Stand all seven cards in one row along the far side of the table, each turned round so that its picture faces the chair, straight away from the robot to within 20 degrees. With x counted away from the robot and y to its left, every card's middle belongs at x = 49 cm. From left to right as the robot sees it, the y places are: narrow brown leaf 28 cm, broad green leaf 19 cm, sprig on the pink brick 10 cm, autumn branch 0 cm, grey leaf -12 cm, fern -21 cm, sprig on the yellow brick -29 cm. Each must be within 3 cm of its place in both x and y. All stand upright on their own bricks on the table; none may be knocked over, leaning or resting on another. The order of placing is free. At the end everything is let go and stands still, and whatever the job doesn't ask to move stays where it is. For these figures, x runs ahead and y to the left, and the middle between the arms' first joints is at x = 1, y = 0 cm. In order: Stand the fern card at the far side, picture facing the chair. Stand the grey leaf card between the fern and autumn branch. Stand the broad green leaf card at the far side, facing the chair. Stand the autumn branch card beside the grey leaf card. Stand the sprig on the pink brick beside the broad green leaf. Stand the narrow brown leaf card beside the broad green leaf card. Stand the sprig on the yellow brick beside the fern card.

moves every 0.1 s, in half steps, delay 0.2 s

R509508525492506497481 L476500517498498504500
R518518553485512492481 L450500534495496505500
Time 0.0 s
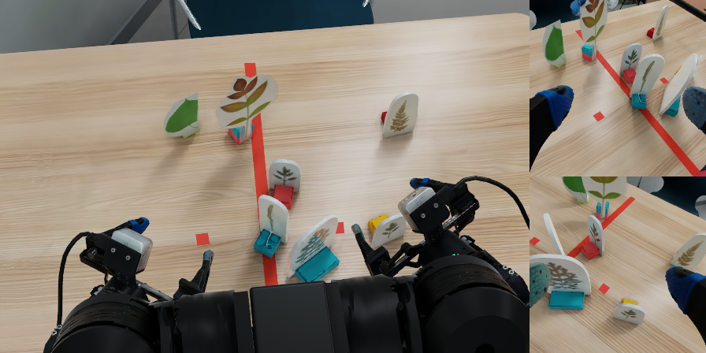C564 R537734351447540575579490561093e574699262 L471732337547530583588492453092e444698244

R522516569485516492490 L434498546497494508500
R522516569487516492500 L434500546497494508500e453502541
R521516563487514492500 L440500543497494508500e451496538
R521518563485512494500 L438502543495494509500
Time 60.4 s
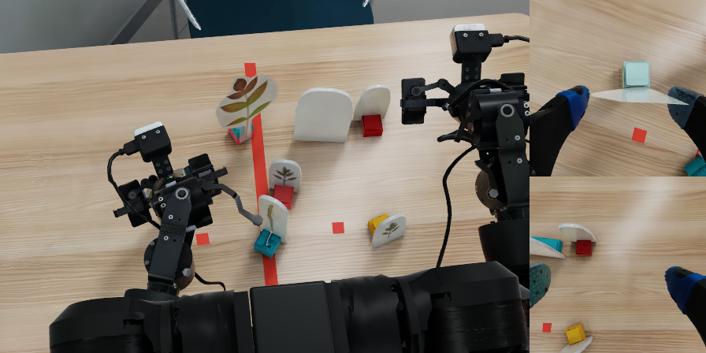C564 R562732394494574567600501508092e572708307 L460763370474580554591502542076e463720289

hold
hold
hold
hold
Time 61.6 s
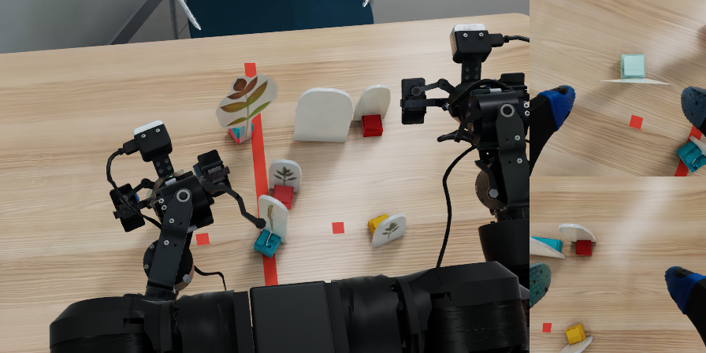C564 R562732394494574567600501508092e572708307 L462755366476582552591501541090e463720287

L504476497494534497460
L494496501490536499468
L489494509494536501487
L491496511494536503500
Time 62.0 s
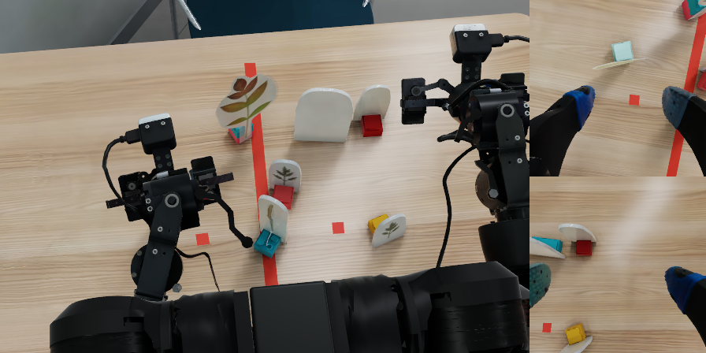C564 R562732394494574567600501508092e572708307 L465747362487584552597501523053e460720286

L491500507492536503500
L491502507490536503500
L489500507491536505500e455482525
L489500507491536505500e453480524
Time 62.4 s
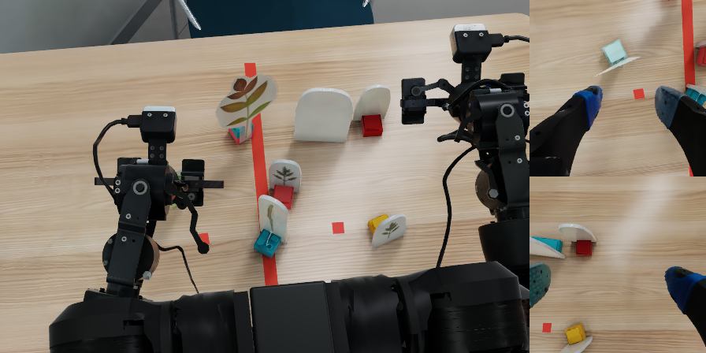C564 R562732394494574567600501508092e572708307 L464747364501587549600501495045e453718289

L491502507491536507500
L493502505491536507500
L493502505491538507500
L493502505491538509500e460472531
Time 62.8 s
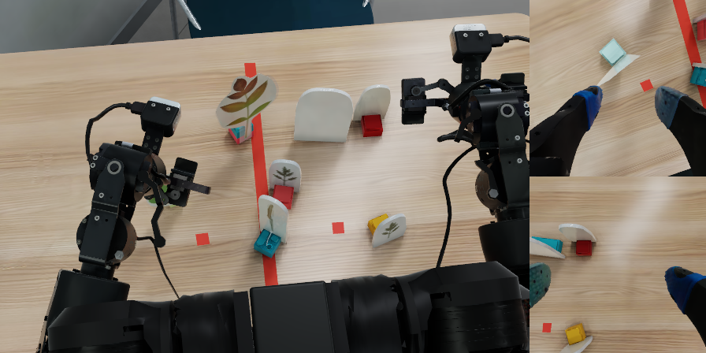C564 R562732394494574567600501508092e572708307 L463747365512590542595502469045e445715294

L493500505491536509500e460468531
L489500507493536511500
L491502507493538511500
L491504505491538511500
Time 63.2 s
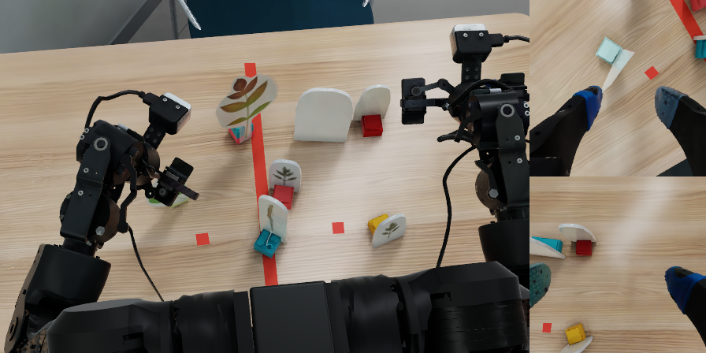C564 R562732394494574567600501508092e572708307 L463747366518593532583503444045e439710299

L489504505493536511500e472464531
L489502505495536511500e470460531
L485502506494536513500
L491502507494538513500
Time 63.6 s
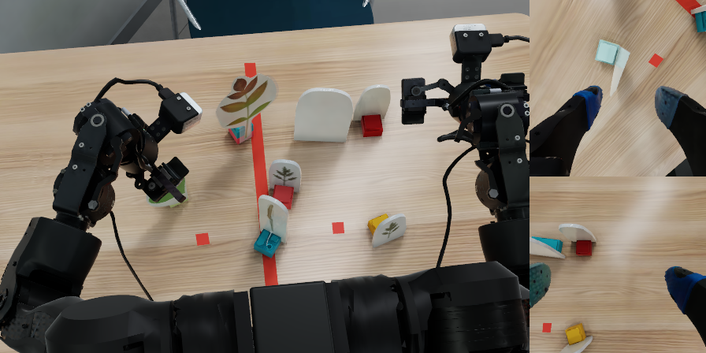C564 R562732394494574567600501508092e572708307 L462748367520595522564504424045e436705305

L493502507494536513500
L498502504497522508500e479460524
L488500503499506506500
L490500499
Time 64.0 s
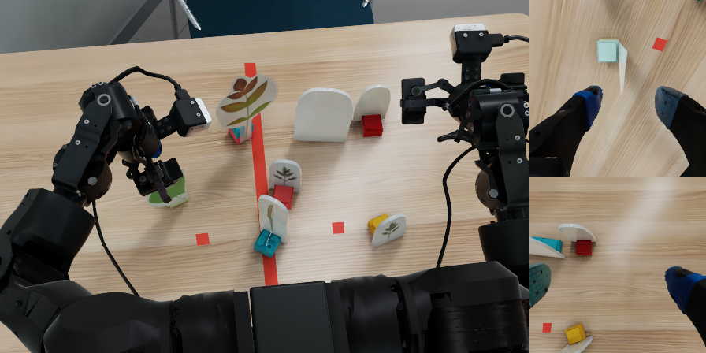C564 R562732394494574567600501508092e572708307 L462748368519597514543505410045e434700311

hold
L496500500
L496500500
hold
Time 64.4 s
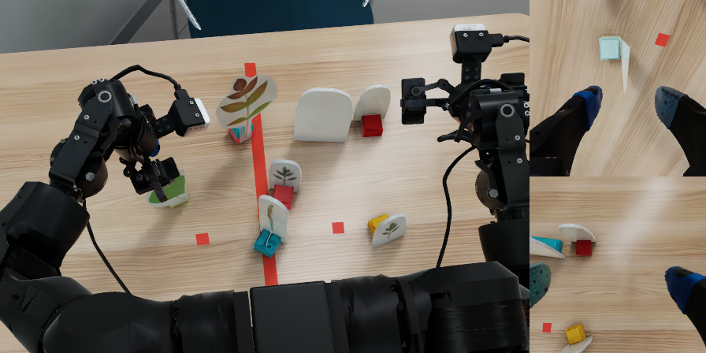C564 R562732394494574567600501508092e572708307 L461748368518598514541505409045e432697312

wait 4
L504524500500496500500
L508546503500492500500
L510560497
L511556495e507500509
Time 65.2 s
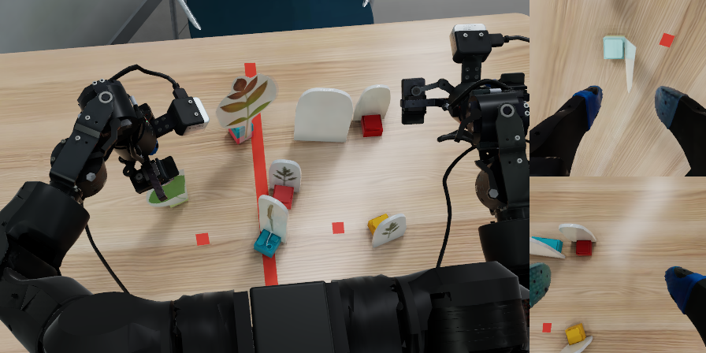C564 R562732394494574567600501508092e572708307 L460750370517597515543507410045e433697312

L504538497e499488510
L498526500
L500522504
L500518500
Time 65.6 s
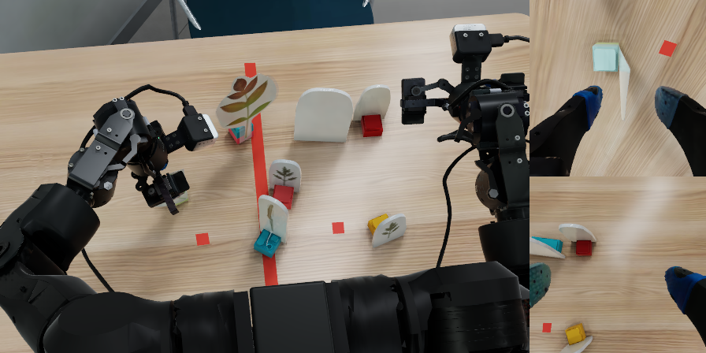C564 R562732394494574567600501508092e572708307 L462759369517598514544505410045e434698313

L504510498500500500481e497488510
L502510498500500502481e493484509
L496504500500502502464
L498500502500500500473
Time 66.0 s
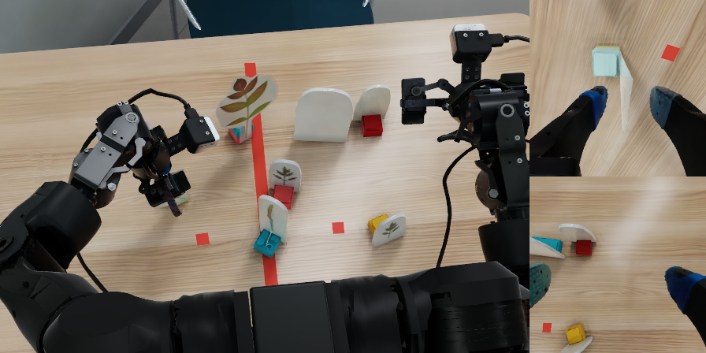C564 R562732394494574567600501508092e572708307 L463762369516598514544506411032e435697314

L500500500500500500487
hold
hold
hold
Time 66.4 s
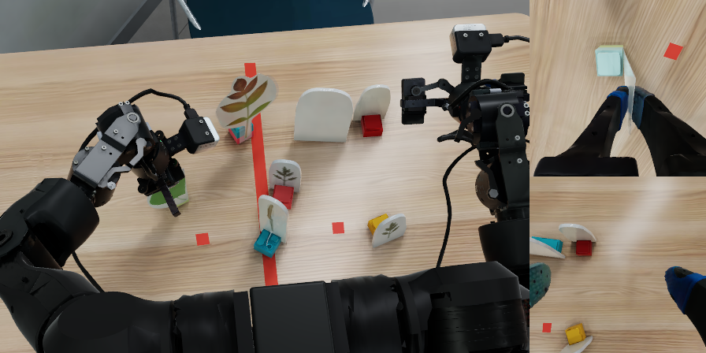C564 R562732394494574567600501508092e572708307 L462762369516598515544506411001e434696314

L500482498500496500500
L500462498502490498500
L502468502504494498500
L505484507
L504496502
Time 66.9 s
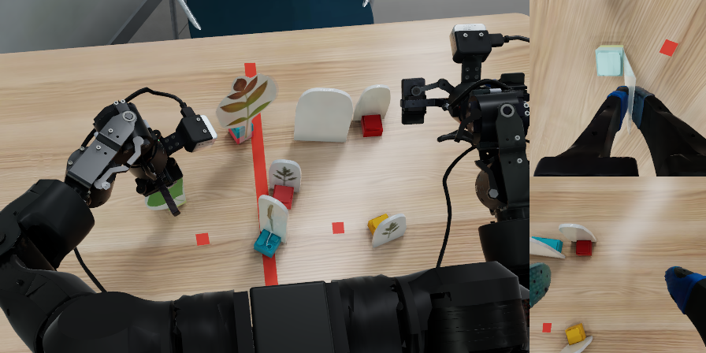C564 R562732394494574567600501508092e572708307 L462759368515598515548506412001e433696314

hold
hold
L502496502
hold
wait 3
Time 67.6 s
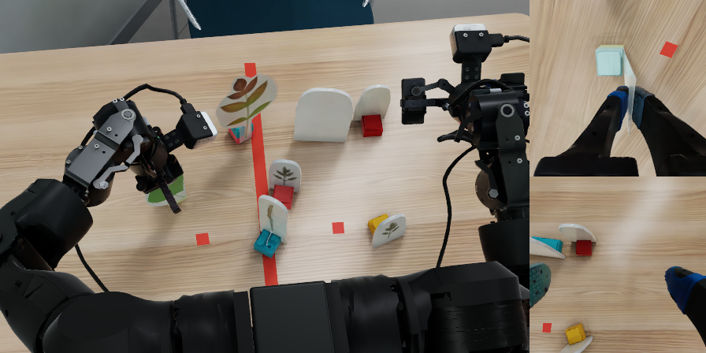C564 R562732394494574567600501508092e572708307 L462758369515598516548507412001e432695313

L500490496504484498500
L501480492508470497500
L502488484510466497500
L504498482508466497500
L502504482508466497500
L498506486510464499500
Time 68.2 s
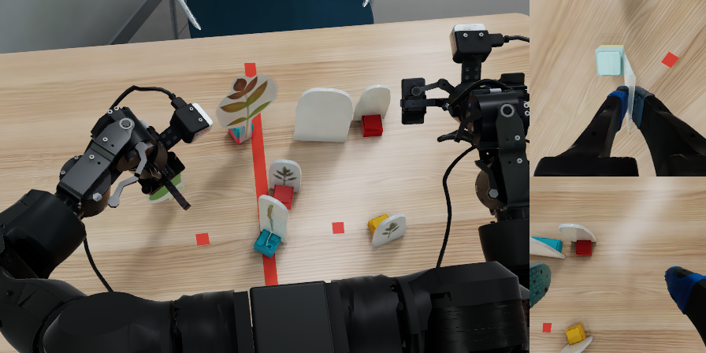C564 R562732394494574567600501508092e572708307 L462754368513596526565511425001e429696309

L496508485508464499500
L495508487508466499500
L491506489510466501500
L489506489510466499500
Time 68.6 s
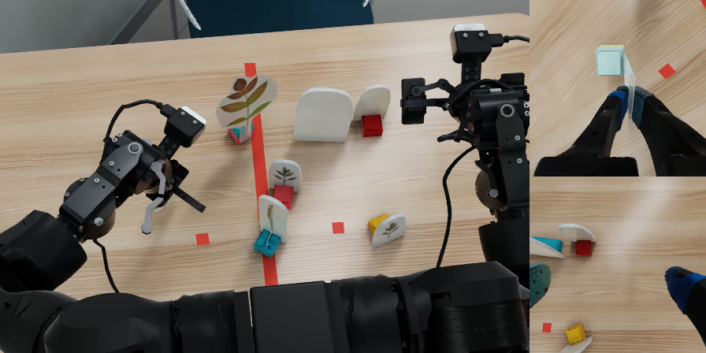C564 R562732394494574567600501508092e572708307 L462755366506594535583515446001e428698305

L487506490508464499500
L483504494508464501500
L482504496508464501500
L484504496506464499500
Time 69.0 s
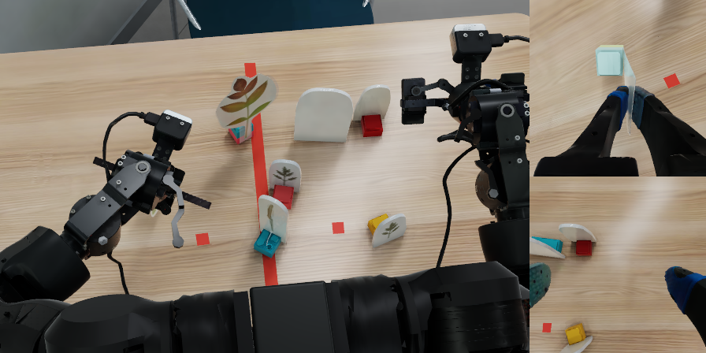C564 R562732394494574567600501508092e572708307 L459755365495591542594518471001e429701302

L478504497504464498500e520526486
L476502501504464500500e524528487
L472506499500462498500
L466508500498462498500
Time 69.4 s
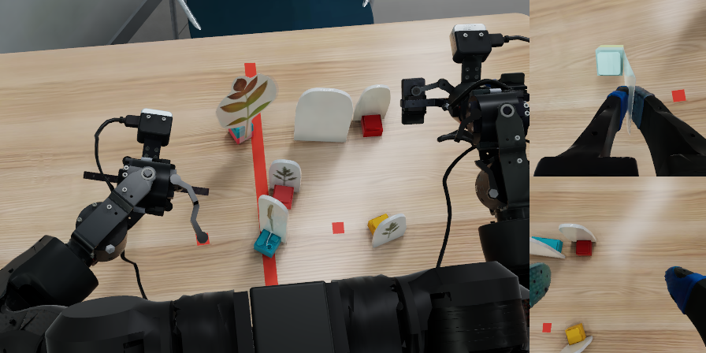C564 R562732394494574567600501508092e572708307 L455754366484588544598519498001e431704300

L459506505498460500500
L461504509498462500500e532522502
L458502511498462498500e540526503
L459508505495460493500
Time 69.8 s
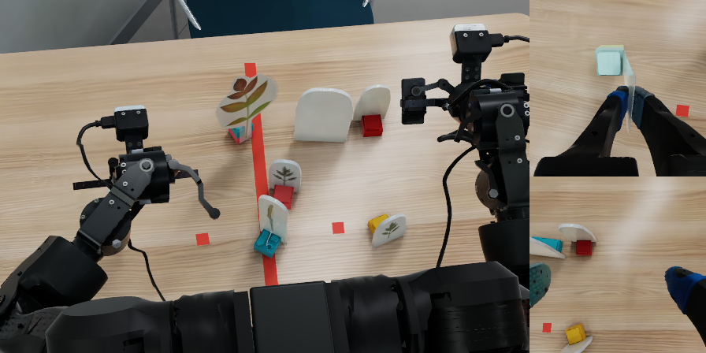C564 R562732394494574567600501508092e572708307 L449754367474588539595518525001e435707300

L457510503493462493500
L457506507493462493500
L456502511495462491500
L458502511495462491500
